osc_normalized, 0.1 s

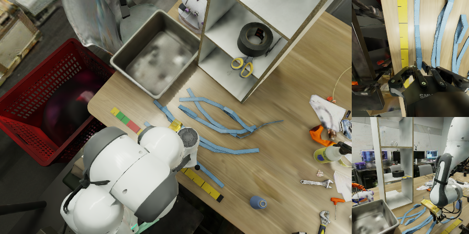R 372 -33 88, -1 0 -100, 100 0 -1, 19. Camera 224 -94 1320, 19 15 -97, 64 -77 1

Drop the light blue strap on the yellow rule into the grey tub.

[0.048, 0.081, 0.159, 0.000, 0.000, 0.000, 0.99]
